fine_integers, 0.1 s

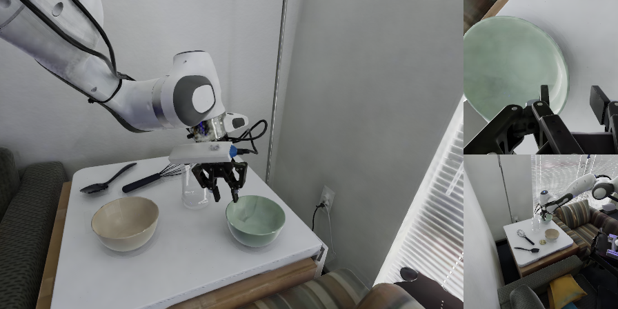R 777 -68 102, 7 -25 -97, -24 94 -26, 45. Camera 324 -347 498, 76 46 -46, 54 -84 5
77690,-6787,10241,-3794,30480,-4040,4529

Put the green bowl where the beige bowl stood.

77512,-6804,10161,-3990,30715,-3595,4583
